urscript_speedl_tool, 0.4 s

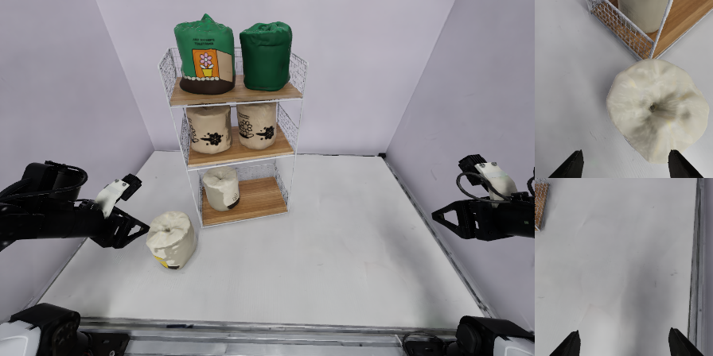R 390 340 285, -14 72 68, 98 0 20, 66. L -314 425 316, 31 77 56, 88 0 -48, 66. Camera 590, 1 66 76, 100 -2 0

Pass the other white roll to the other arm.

speedl(in_tool([0.000, 0.000, 0.000, 0.00, 0.00, 0.00]), a=5) # right
rq_move(76) # right
speedl(in_tool([0.025, -0.008, 0.028, -0.16, 0.02, -0.12]), a=5) # left
rq_move(77) # left
